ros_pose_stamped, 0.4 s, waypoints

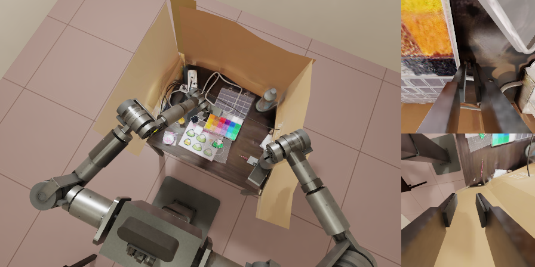R 375 -238 431, -3 -10 -99, 98 -18 -1, 25. L 664 81 20, 34 1 -94, -1 100 0, 9. Camera 192 -77 1407, 22 10 -97, 42 -91 0
right_pose: {position: {x: 0.3746, y: -0.2383, z: 0.4305}, orientation: {x: 0.766, y: 0.641, z: -0.044, w: 0.032}}
right_gripper: {position: 0.0253}
left_pose: {position: {x: 0.6636, y: 0.0805, z: 0.0203}, orientation: {x: -0.006, y: 0.985, z: 0.003, w: 0.174}}
left_gripper: {position: 0.0091}

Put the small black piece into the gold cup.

right_pose: {position: {x: 0.3739, y: -0.2391, z: 0.4336}, orientation: {x: 0.766, y: 0.641, z: -0.042, w: 0.032}}
right_gripper: {position: 0.0256}
left_pose: {position: {x: 0.6663, y: 0.0796, z: 0.0143}, orientation: {x: -0.008, y: 0.985, z: 0.001, w: 0.173}}
left_gripper: {position: 0.0088}
